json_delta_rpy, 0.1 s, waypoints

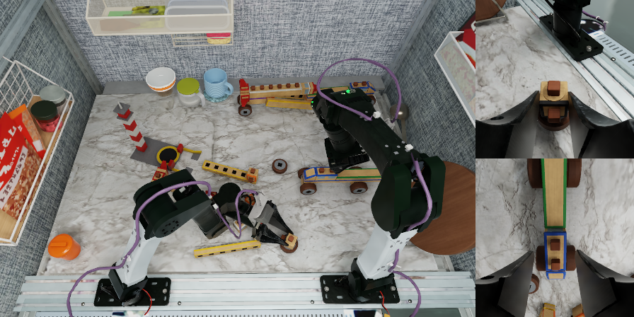R 321 -275 137, 0 -46 -89, -100 0 0, 49. L 128 -117 62, -45 -89 0, -89 45 -1, 31. Camera -117 3 859, 54 1 -84, -1 -100 -2

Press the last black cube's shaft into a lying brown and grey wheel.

{"right": {"position": {"x": 0.0, "y": -0.7, "z": -0.4}, "rotation": {"roll": 0.5, "pitch": -0.1, "yaw": 0.2}}, "left": {"position": {"x": -3.5, "y": 3.5, "z": 1.5}, "rotation": {"roll": -0.2, "pitch": 0.0, "yaw": -0.6}, "grip": 0.00}}
